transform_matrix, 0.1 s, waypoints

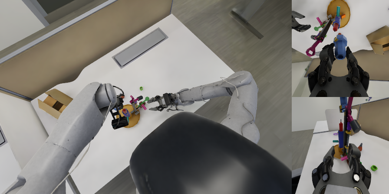R 341 -126 167, 39 92 9, 92 -39 0, 42. L 423 35 312, 10 -9 -99, 33 94 -5, 32. Camera 189 17 1007, 24 -18 -95, -61 -79 0
right matrix: -0.034 0.919 0.393 0.341 -0.082 -0.394 0.915 -0.126 0.996 -0.001 0.088 0.167; gripper: 0.042
left matrix: -0.940 0.326 0.104 0.423 0.318 0.944 -0.087 0.035 -0.126 -0.048 -0.991 0.312; gripper: 0.032

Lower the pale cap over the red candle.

right matrix: -0.032 0.919 0.393 0.341 -0.081 -0.395 0.915 -0.126 0.996 -0.002 0.087 0.167; gripper: 0.043
left matrix: -0.881 0.469 0.067 0.415 0.467 0.883 -0.049 0.025 -0.082 -0.012 -0.997 0.308; gripper: 0.011
